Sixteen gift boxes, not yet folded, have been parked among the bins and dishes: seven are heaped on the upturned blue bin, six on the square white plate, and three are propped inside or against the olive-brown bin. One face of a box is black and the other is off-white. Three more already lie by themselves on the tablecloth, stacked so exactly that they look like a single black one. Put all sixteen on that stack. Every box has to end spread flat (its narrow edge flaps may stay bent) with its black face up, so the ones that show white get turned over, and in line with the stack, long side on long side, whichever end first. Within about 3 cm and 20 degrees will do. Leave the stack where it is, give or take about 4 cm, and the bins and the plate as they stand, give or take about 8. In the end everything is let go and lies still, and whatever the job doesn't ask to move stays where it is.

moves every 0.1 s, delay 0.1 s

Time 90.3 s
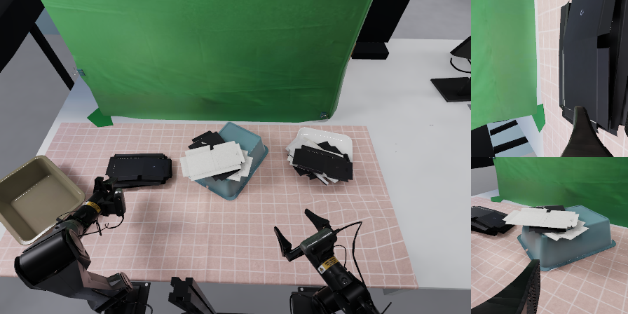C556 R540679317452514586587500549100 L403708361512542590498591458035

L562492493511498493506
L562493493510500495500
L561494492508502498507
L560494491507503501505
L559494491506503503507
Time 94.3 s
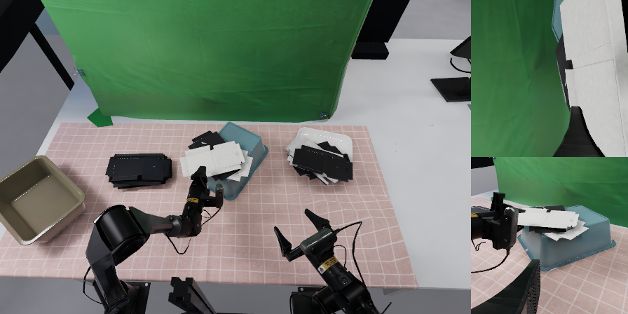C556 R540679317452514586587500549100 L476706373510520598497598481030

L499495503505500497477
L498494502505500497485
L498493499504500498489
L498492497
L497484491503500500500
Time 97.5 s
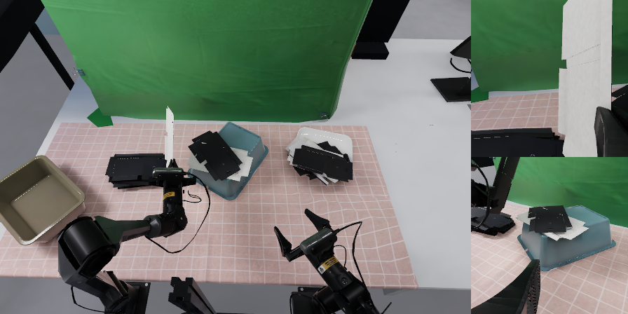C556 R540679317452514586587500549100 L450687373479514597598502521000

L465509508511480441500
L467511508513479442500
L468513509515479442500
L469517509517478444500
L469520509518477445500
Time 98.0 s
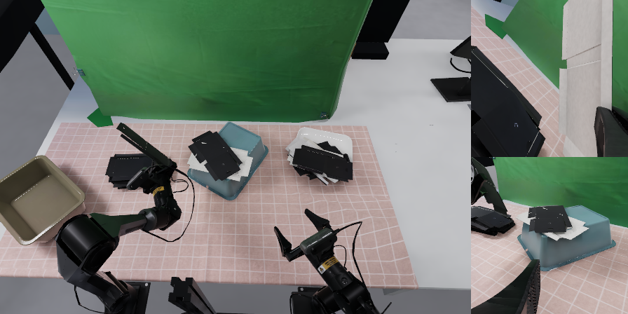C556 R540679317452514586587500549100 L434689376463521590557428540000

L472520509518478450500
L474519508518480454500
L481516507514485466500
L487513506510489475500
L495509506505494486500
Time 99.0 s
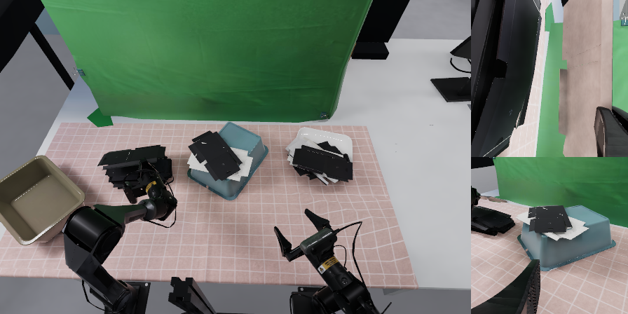C556 R540679317452514586587500549100 L422695378452527583490404526000

L501504504
L501503502
hold
hold
hold
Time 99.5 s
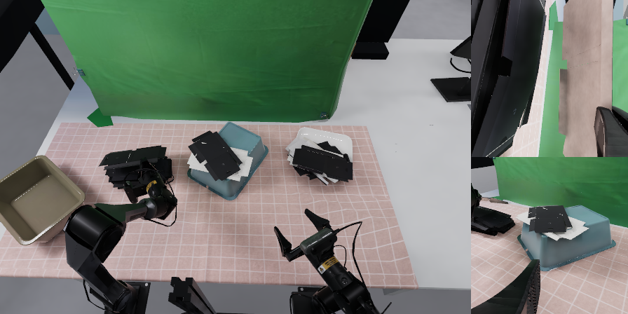C556 R540679317452514586587500549100 L423697379452529583489404527000

hold
L500502501
L499504501501499501500
L498509501502498501500
L497511501503498502500
L497508501503498503500
L497505501503499503500
L497503500501499503530
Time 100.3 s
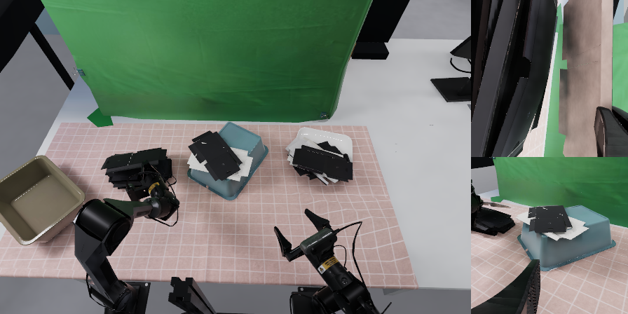C556 R540679317452514586587500549100 L422702379450528582489404526000

L498502499500499502530
L497510497495499501520
L496518496491499499500
L497523491485499498500
L500524488482499497500
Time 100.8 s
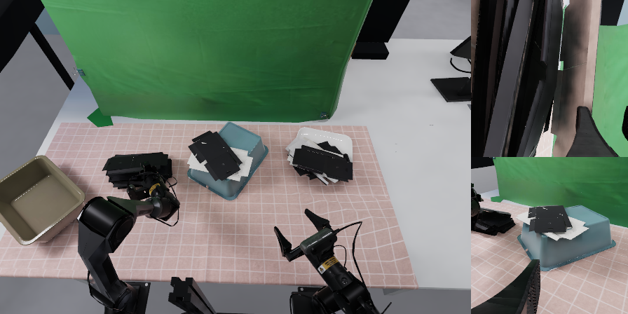C556 R540679317452514586587500549100 L422706379450532580489406531030

L508513479483499498500
L514500473486500498500
L518491471492500499500
L519489471496501500500
L516491479500504502500
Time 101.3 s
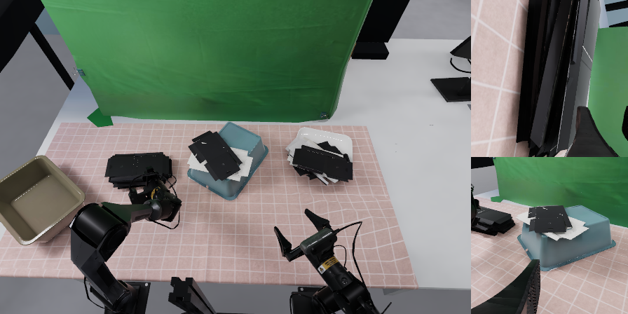C556 R540679317452514586587500549100 L427709370451549573485413548030

L511493486502507503500
L519492490505517504505
L529489492508525504505
L543486493510533501508
L552485493510538499506
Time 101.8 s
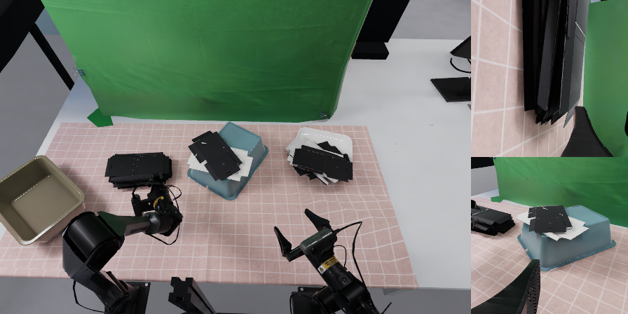C556 R540679317452514586587500549100 L436705366468542585499410544037

L560484492510540496509
L564484490509541494507
L567484488508541492510
L569484486506540492507
L565485485504537493509
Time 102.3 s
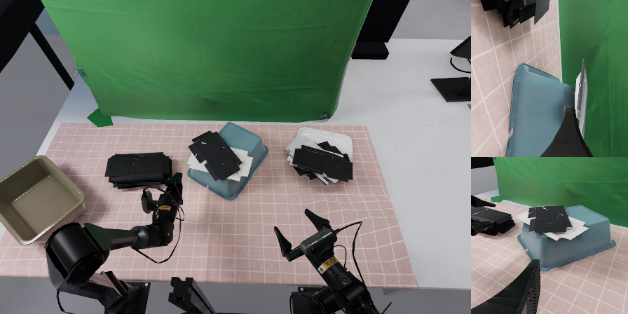C556 R540679317452514586587500549100 L459700363517532593510405531051

L559486486503534494506
L544489489502525496505
L533489492502518497500
L518492495502510498500
L508496498501504499500
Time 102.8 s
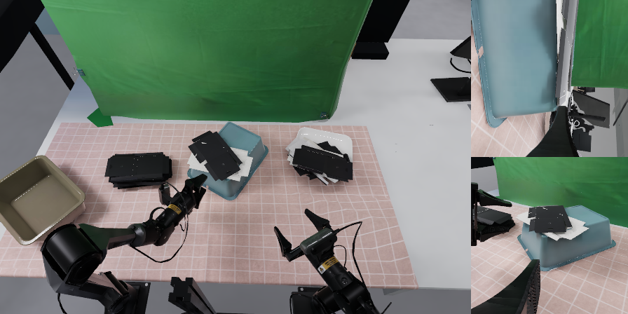C556 R540679317452514586587500549100 L479696358553527580514404524060

L503498499
L501498500
L501498500
L501498500
L501498500
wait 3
L503506503
L505513506
L509519512
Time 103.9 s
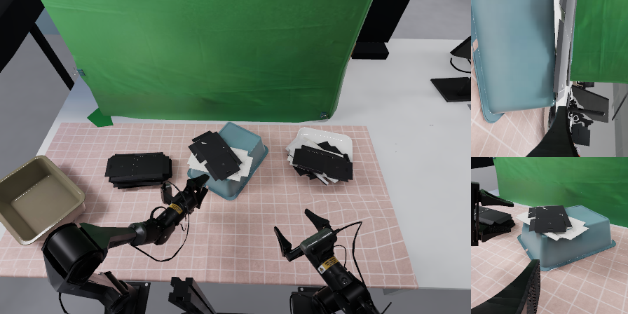C556 R540679317452514586587500549100 L481696358555527579514404524060

L512520515501501499500
L514511518
L515503519
L513498519
L511499518
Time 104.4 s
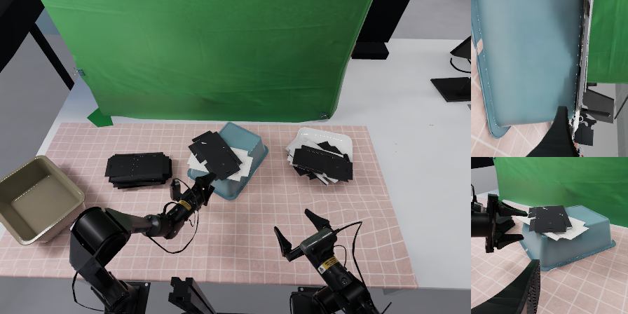C556 R540679317452514586587500549100 L487702365556527579514404523060

L509501515
L508503514
L505503510
L503503507
L501503503499500500494
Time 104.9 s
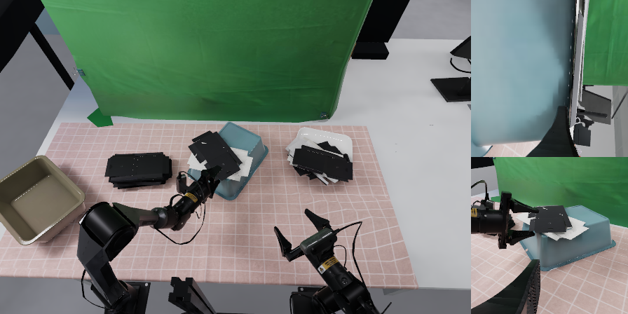C556 R540679317452514586587500549100 L490702370556526579514403522060

L500503501500500499494
L500503501501500498478
L500502501502500497481
L500499501504500496473
L500498500505500496481
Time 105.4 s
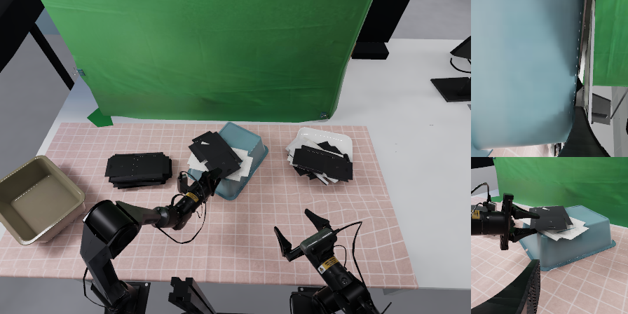C556 R540679317452514586587500549100 L491703371556524579512403521027

L499498500505500495479
L498499499505500495488
L497497496503500497491
L496494494
L493484490502500499500
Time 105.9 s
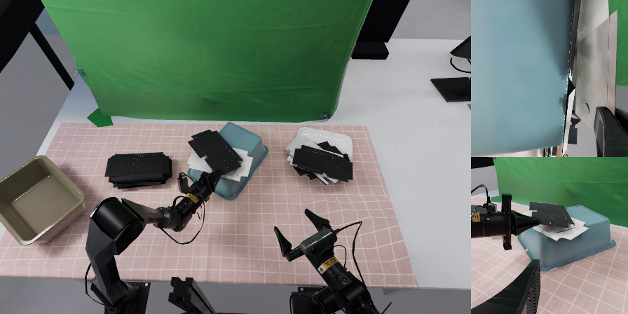C556 R540679317452514586587500549100 L491701371557517580507402516001

L491473486
L490470485503500499500
L490473485
L493485490
L496495494
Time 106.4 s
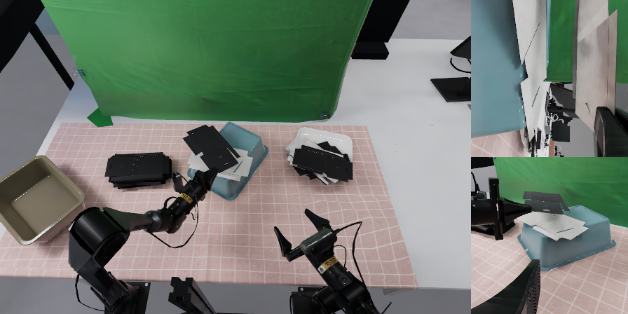C556 R540679317452514586587500549100 L488691367558513581505401512001

L498501496
L498502497
L498501497
L498501497
L498500497
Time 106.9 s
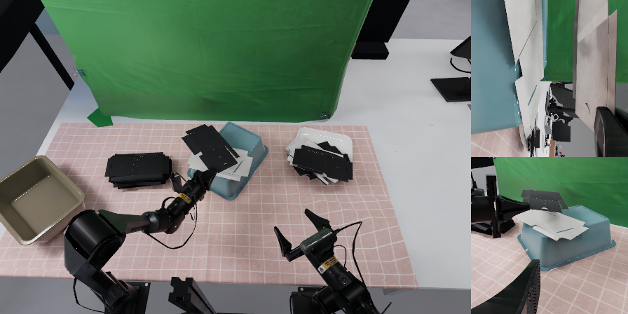C556 R540679317452514586587500549100 L487690367557513581505401513000

L499500498
hold
hold
hold
L494499502501497500500
L488497504502494500500
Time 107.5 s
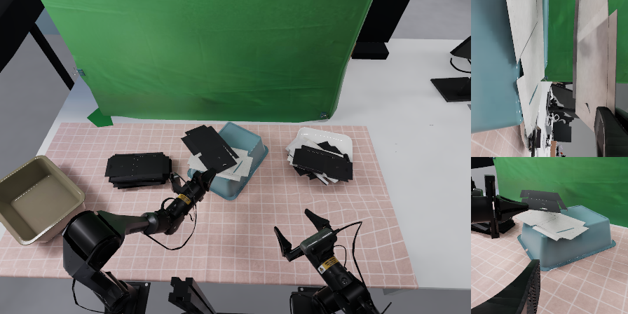C556 R540679317452514586587500549100 L487690366557514581506401513000

L473494508503485500500
L460489512504478499500
L446490517504471500500
L438492519503466501500
L434499520500463503500
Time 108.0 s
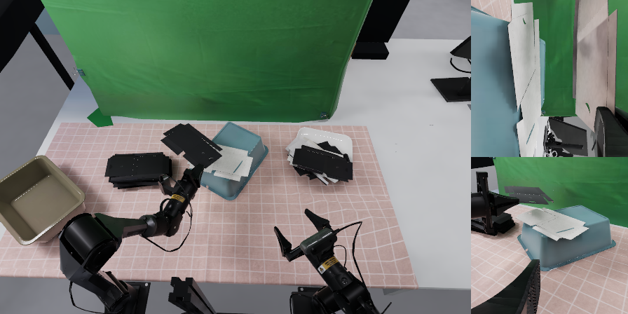C556 R540679317452514586587500549100 L471689372530513595504401512000

L433504519498462504500
L437510519496461504500
L439516518494461504500
L445520516492464504500
L451521514492467503500
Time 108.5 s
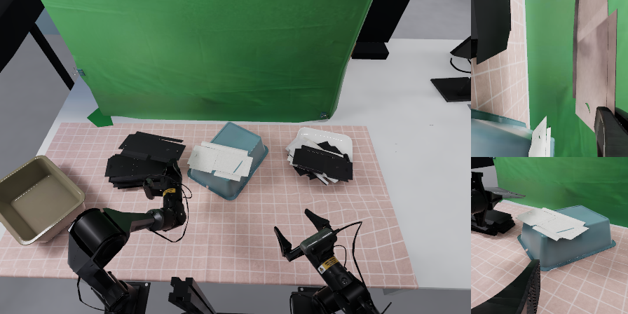C556 R540679317452514586587500549100 L446694379478520595501402521000

L462517510494474502500
L472512507496481502500
L483505504498489502500
L491501503500494502500
L495499503501497501500
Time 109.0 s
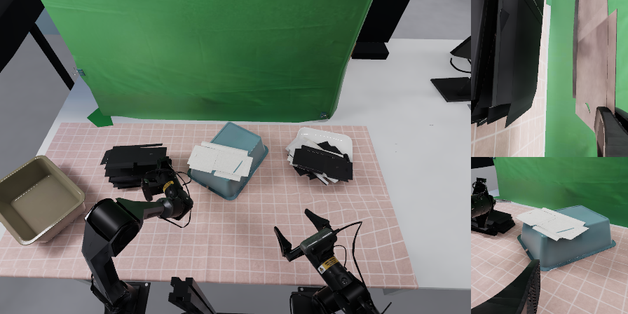C556 R540679317452514586587500549100 L436699382456527586497404528000

L496499503
L496499503
L496499503
L497499503
L498499502
hold
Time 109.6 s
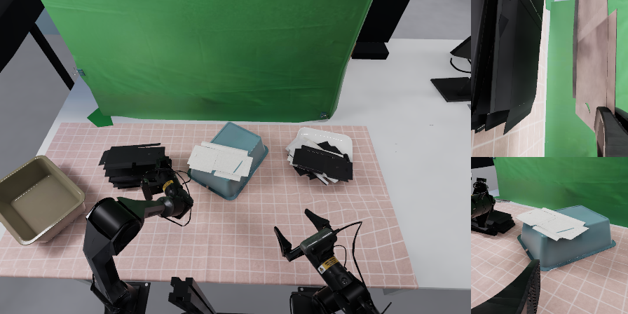C556 R540679317452514586587500549100 L435699382454526585497404527000

hold
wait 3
L501503500
L500506499500500499500
L500513498499499499500
L500519497498499498500
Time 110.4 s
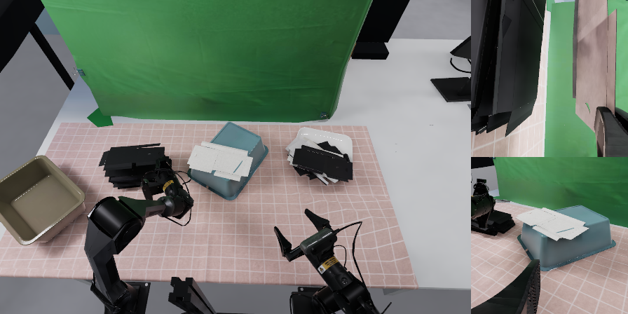C556 R540679317452514586587500549100 L435700382454526585495404527000

L500519497
L500516496
L500511496497500499530
L500508496496500499530
L501511493488499496520
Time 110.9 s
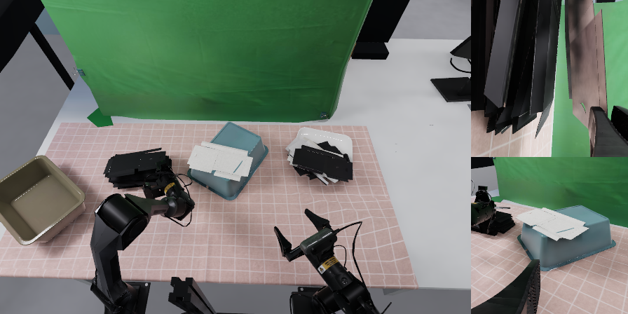C556 R540679317452514586587500549100 L435705382453527584493404528027

L503516490480499493500
L508511482479499492500
L513503476481500492500
L516495475489501495500
L519491477494502497500
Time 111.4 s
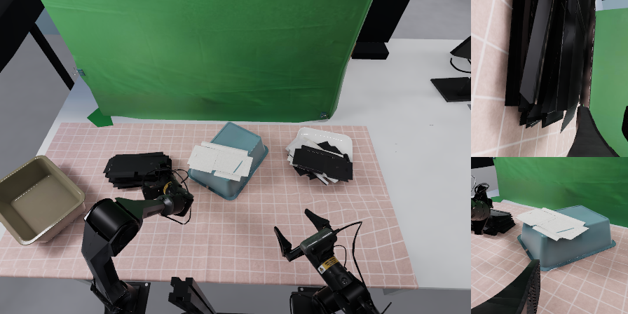C556 R540679317452514586587500549100 L435708377452547574487412546029

L522493483499506499500
L522495488501508500500
L535495487503517501507
L548493485506524502507
L562490483508531501509
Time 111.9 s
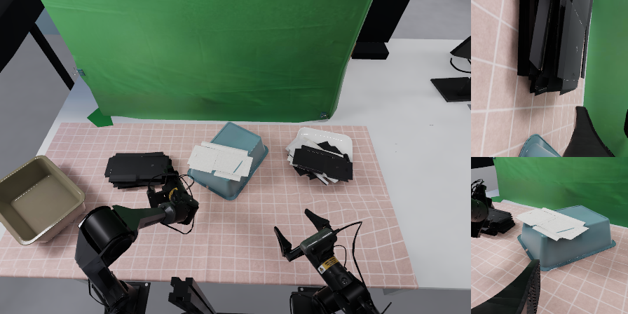C556 R540679317452514586587500549100 L447705370464546581494412547036

L570490482509534499506
L574490481509535497509
L575491480508535495506
L575491479506533494509
L575491478506532493506
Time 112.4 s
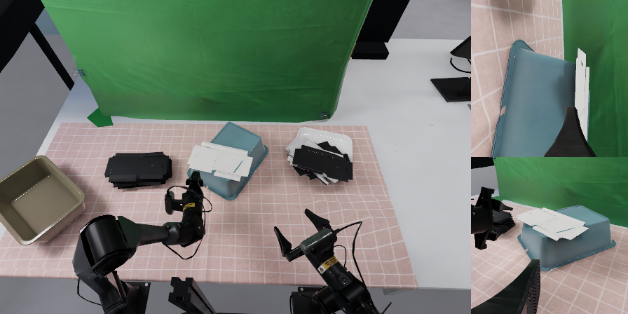C556 R540679317452514586587500549100 L476700363506534594509406533050

L571492478505529493508
L567494478504527494505
L552498482501520496500
L539499486500515497500
L523501491499509498500
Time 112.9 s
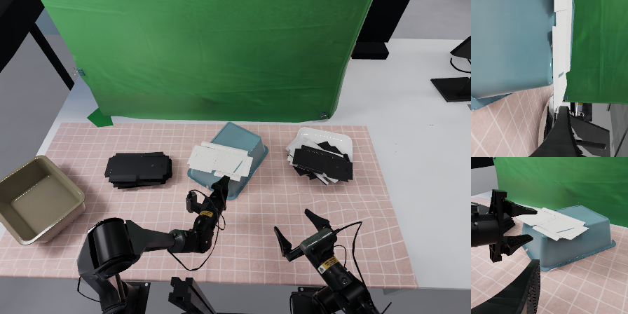C556 R540679317452514586587500549100 L498696357536526590510403524057

L513503494499505499500
L508504495498503500500
L506504495
L505503495
L505503495
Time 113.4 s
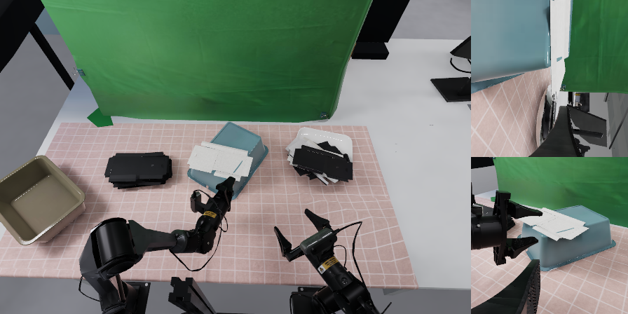C556 R540679317452514586587500549100 L502696356540525588510403523057

L504503496
L502502498
hold
hold
hold
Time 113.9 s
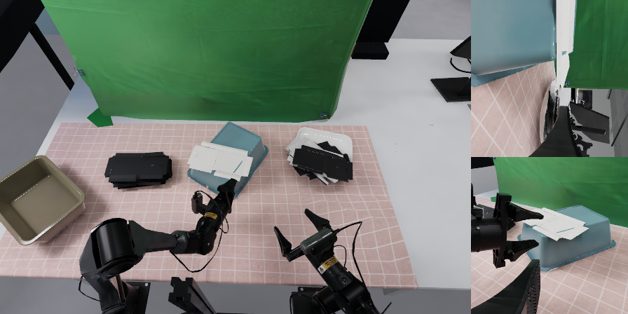C556 R540679317452514586587500549100 L503697355542527587511404524057

hold
L502506505
L504513510
L507519517
L507520522
L507512525
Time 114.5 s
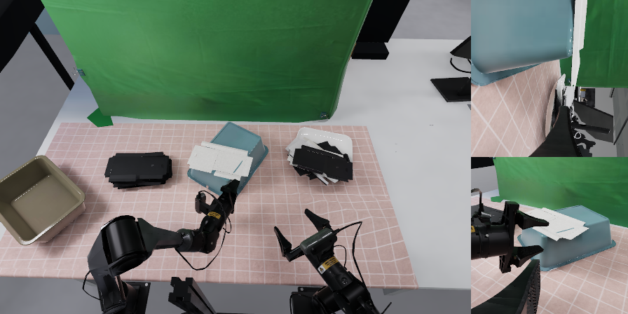C556 R540679317452514586587500549100 L506703358543528586511404526057

L507504526
L506498524
L505499522
L505501520
L505501519
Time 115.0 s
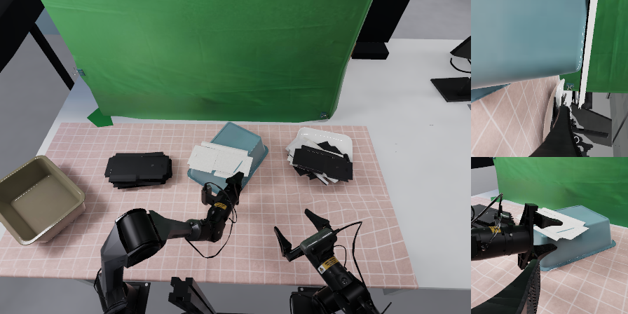C556 R540679317452514586587500549100 L509704366543526587509404525057

L504501518
L504501518
L503501515
L502501513
L500501508
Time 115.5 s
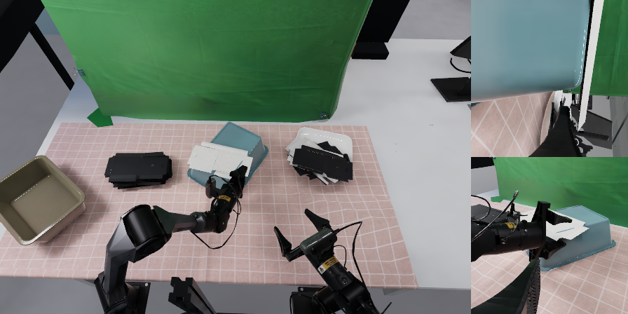C556 R540679317452514586587500549100 L513704372543527586509404525057

L498501505
L497503503503500501480
L497503502504500500480
L496503502506499499470
L495503502507499498479
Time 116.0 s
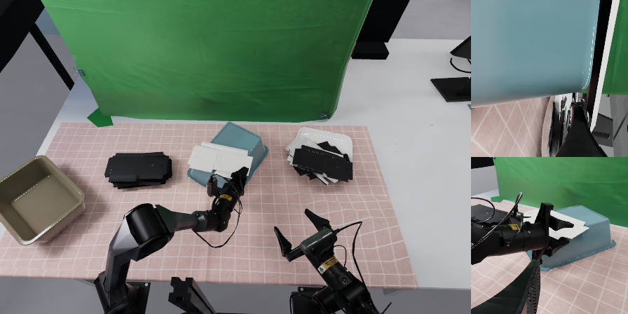C556 R540679317452514586587500549100 L514705373544525587509403523028

L494502501507499498478
L494501500507499498487
L494495499505499499491
L493490497504499499500
L491478492504499499500
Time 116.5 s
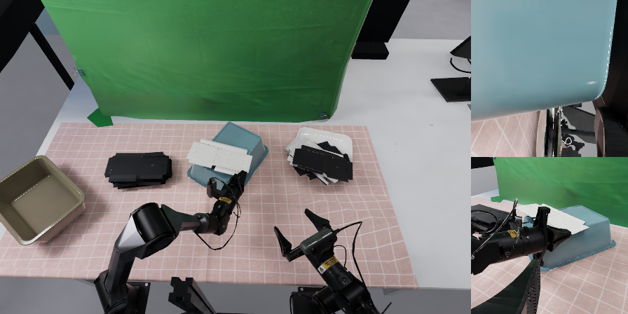C556 R540679317452514586587500549100 L513706373544519588507402517000

L490464488504499499500
L490459486505499499500
L490462487504498499500
L491479492
L493492495
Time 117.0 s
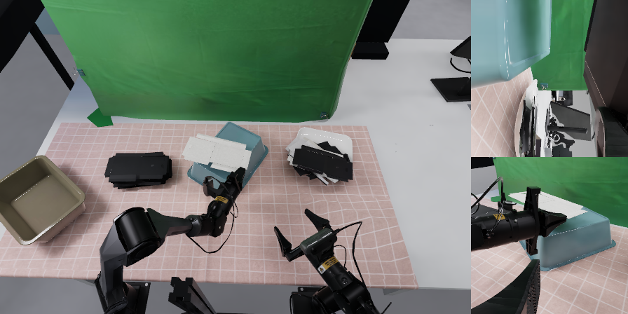C556 R540679317452514586587500549100 L511692369544513589504401512000

L495499498
L495501498
L496500499
L496500499
L497499499
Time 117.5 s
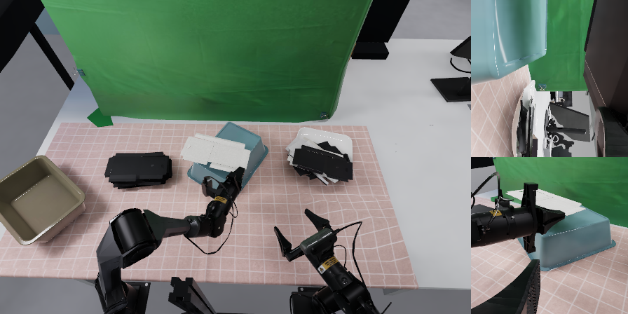C556 R540679317452514586587500549100 L510691368543513589505401512000

L498499499
hold
hold
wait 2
L493501501502500506500
L486501501504500511500
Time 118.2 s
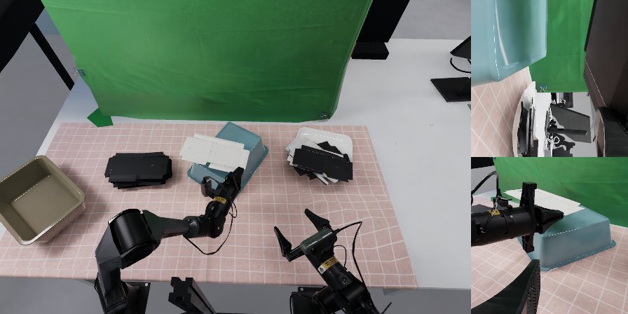C556 R540679317452514586587500549100 L509691368543513589506401512000

L468503502508500524500
L454504503511500535500
L441504505514500545500
L436504505515501551500
L433505505514501554500
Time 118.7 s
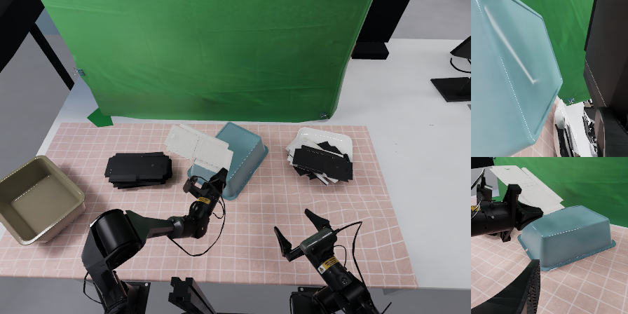C556 R540679317452514586587500549100 L493693368537518591545411500000

L432505504514500554500
L432506504512500554500
L433506503511499554500
L433505504509498553500
L432506503507498553500
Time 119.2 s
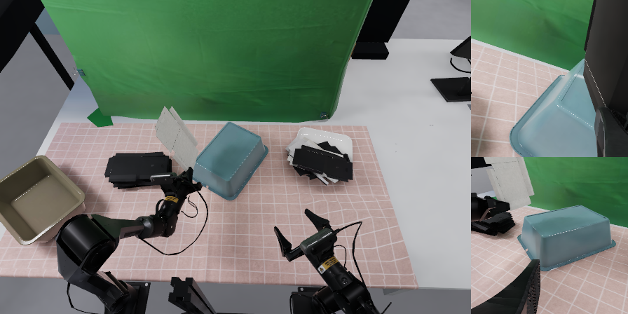C556 R540679317452514586587500549100 L461697371519523595596475488000

L432506503504497553500
L432506503503497553500
L432506503500496552500
L431506503498496552500
L431506503495496551500
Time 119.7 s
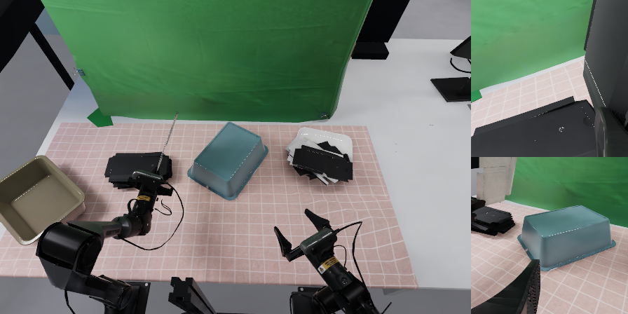C556 R540679317452514586587500549100 L431700373496524597588547492000

L431507503493496551500
L432507503491496550500
L431508503489496549500
L435508504487497545500
L439506506487498542500
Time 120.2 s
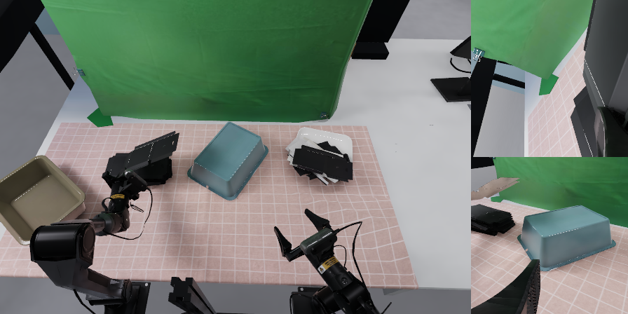C556 R540679317452514586587500549100 L401703373473524593536592486000

L455504506489499531500
L467504505492499522500
L482503504496500511500
L491502503498500505500
L496500504
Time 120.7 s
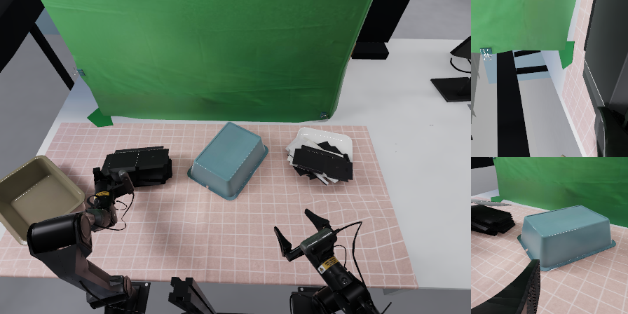C556 R540679317452514586587500549100 L388705374465524591506597476000

L497500504
L497500504
L497500503
L497501502
L498501502
